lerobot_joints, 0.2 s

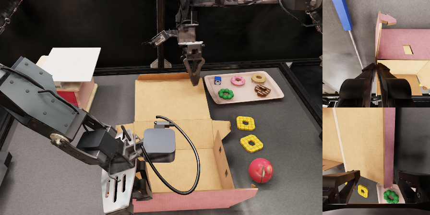R joints -44 42 -29 19 96 -41, 270 -82 76, -48 -2 -88, 88 -7 -48, 63. L joints -12 3 36 15 22 -21, -63 60 72, -2 -51 -86, 100 -3 -1, 2. Camera -314 55 530, 73 -6 -69, -8 -100 0
{"right_j1.pos": -43.7, "right_j2.pos": 42.3, "right_j3.pos": -28.7, "right_j4.pos": 19.3, "right_j5.pos": 95.5, "right_j6.pos": -41.3, "right_grip.pos": 99, "left_j1.pos": -11.8, "left_j2.pos": 2.7, "left_j3.pos": 36.1, "left_j4.pos": 14.8, "left_j5.pos": 22.2, "left_j6.pos": -21.1, "left_grip.pos": 4}

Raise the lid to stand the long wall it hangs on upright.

{"right_j1.pos": -42.1, "right_j2.pos": 37.7, "right_j3.pos": -30.5, "right_j4.pos": 25.3, "right_j5.pos": 103.6, "right_j6.pos": -39.1, "right_grip.pos": 100, "left_j1.pos": -11.6, "left_j2.pos": 2.7, "left_j3.pos": 36.0, "left_j4.pos": 14.6, "left_j5.pos": 22.6, "left_j6.pos": -20.6, "left_grip.pos": 0}
